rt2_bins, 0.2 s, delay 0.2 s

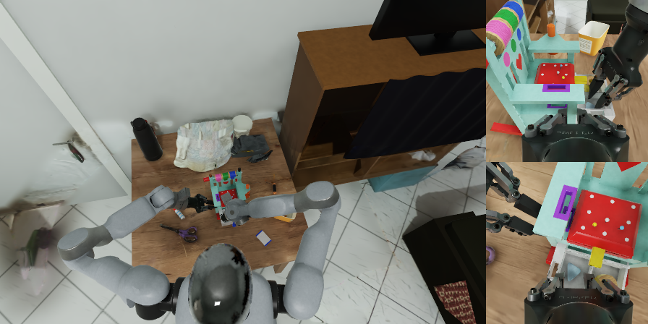R 409 29 56, 26 15 -95, 50 -87 0, 31. L 443 92 109, 19 -72 -67, -97 -26 0, 16. Camera -81 -37 1403, 52 0 -86, 3 -100 2

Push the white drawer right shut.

0 121 124 150 128 129 128 181 128 128 128 128 128 128 255
